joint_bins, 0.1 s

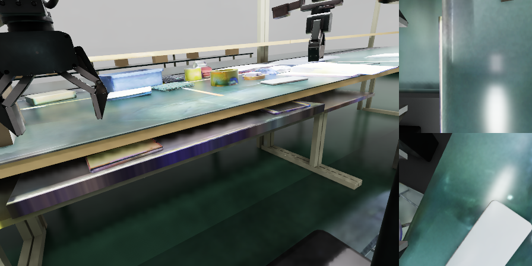R joints -49 -73 88 -141 -125 41 -70, 156 -204 72, -1 0 -100, 44 -90 0, 93. L joints -30 112 -84 -129 102 29 21, 108 447 44, 0 0 -100, 0 -100 0, 90. Camera -246 418 126, 82 -44 -35, -50 -86 -9

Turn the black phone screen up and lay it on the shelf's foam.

128 134 119 135 126 148 129 225 128 128 128 128 128 128 128 215
